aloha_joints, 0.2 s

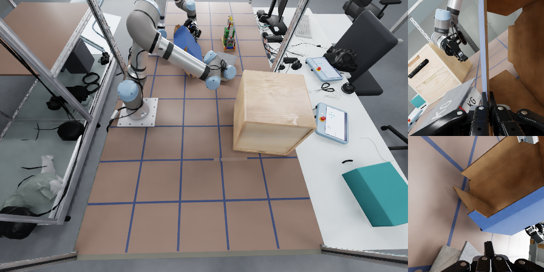R joints 84 -67 99 -83 -44 132, 488 -96 150, -37 76 -53, -23 47 85, 0. L joints -49 -114 -125 -117 37 -147, 401 258 129, 9 -99 -5, -79 -5 -61, 4. Camera 421 -1124 993, 3 49 -87, 100 -3 2
[-0.847, -1.981, -2.181, -2.039, 0.641, -2.566, 0.05, 1.471, -1.167, 1.731, -1.447, -0.774, 2.303, 0.00]

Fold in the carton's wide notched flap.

[-0.847, -1.981, -2.181, -2.039, 0.641, -2.566, 0.00, 1.481, -1.182, 1.799, -1.542, -0.742, 2.361, 0.00]
